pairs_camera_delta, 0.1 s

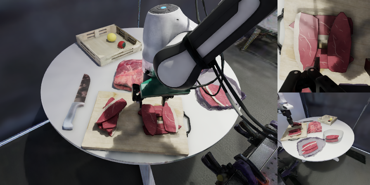R 46 46 664, -3 71 71, -99 7 -12, 80. Camera 606, 3 -70 -71

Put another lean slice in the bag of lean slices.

position x=+1 y=+1 z=+0 rotation rx=-0.1 ry=+0.0 rz=-0.1 grip=-1
